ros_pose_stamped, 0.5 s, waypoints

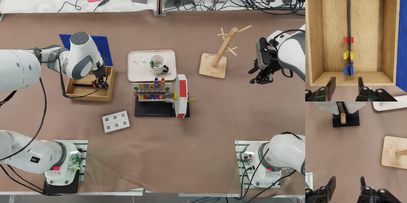R 328 -409 304, -5 22 -97, 99 -8 -7, 45. L 404 314 128, -1 1 -100, 100 -6 -1, 42. Camera -43 27 1046, 32 1 -95, 0 -100 -1
right_pose: {position: {x: 0.3284, y: -0.4088, z: 0.3044}, orientation: {x: -0.733, y: -0.671, z: -0.057, w: 0.099}}
right_gripper: {position: 0.0454}
left_pose: {position: {x: 0.4044, y: 0.3137, z: 0.1282}, orientation: {x: -0.728, y: -0.686, z: 0.000, w: 0.010}}
left_gripper: {position: 0.0419}

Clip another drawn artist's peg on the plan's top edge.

right_pose: {position: {x: 0.3285, y: -0.4089, z: 0.3049}, orientation: {x: -0.733, y: -0.671, z: -0.057, w: 0.099}}
right_gripper: {position: 0.0450}
left_pose: {position: {x: 0.4044, y: 0.3217, z: 0.1142}, orientation: {x: -0.731, y: -0.683, z: 0.003, w: 0.001}}
left_gripper: {position: 0.0416}
